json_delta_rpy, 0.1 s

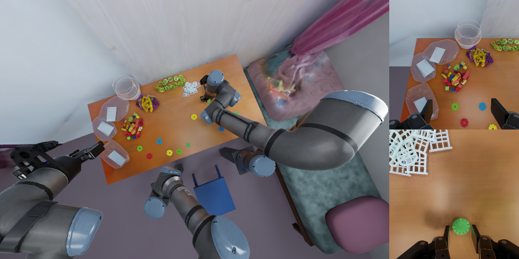R 500 -210 24, 0 0 -100, 0 -100 0, 37. L 369 369 422, 48 1 -88, 1 -100 -1, 88. Camera 249 -14 890, 9 -3 -100, -35 -94 -1

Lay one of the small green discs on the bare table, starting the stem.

{}
